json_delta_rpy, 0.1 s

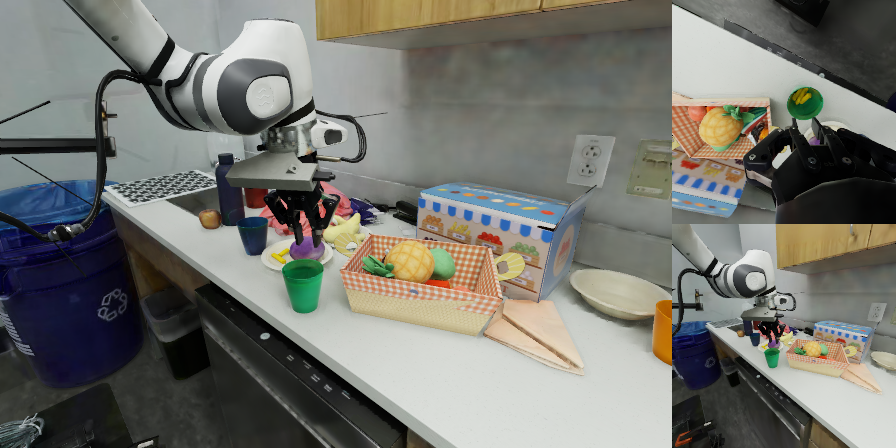R 530 116 142, 15 6 -99, -44 90 -2, 32. Camera 175 -345 403, 63 68 -38, 73 -68 -2

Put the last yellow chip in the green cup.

{"arm": {"position": {"x": -0.2, "y": -0.1, "z": 8.1}, "rotation": {"roll": -0.1, "pitch": 0.1, "yaw": 0.0}, "grip": 0.83}}
